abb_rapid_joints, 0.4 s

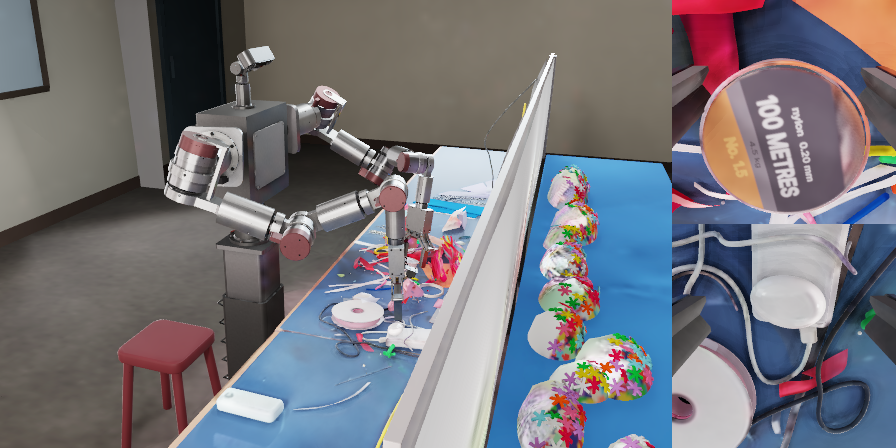R joints 161 -92 -81 -44 -5 110 -2, 494 -212 89, 6 1 -100, 25 -97 0, 82. L joints 32 72 -36 -69 -63 93 -113, 422 272 21, -8 -13 -99, 86 -52 0, 76. Camera 842 -1681 888, -32 88 -34, 94 34 0
T_ROB_R: MoveAbsJ [161.1,-91.6,-81.4,-43.8,-4.7,109.7,-2.2], vmax, fine, tool0;
T_ROB_R: g_MoveTo 81.8;
T_ROB_L: MoveAbsJ [31.5,71.9,-36.4,-68.7,-63.3,92.6,-113.5], vmax, fine, tool0;
T_ROB_L: g_MoveTo 76.3;

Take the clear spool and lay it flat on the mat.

T_ROB_R: MoveAbsJ [161.1,-91.6,-81.4,-43.2,-4.7,109.3,-2.4], vmax, fine, tool0;
T_ROB_R: g_MoveTo 82.4;
T_ROB_L: MoveAbsJ [28.5,70.5,-38.1,-71.1,-65.1,96.7,-115.1], vmax, fine, tool0;
T_ROB_L: g_MoveTo 64.9;
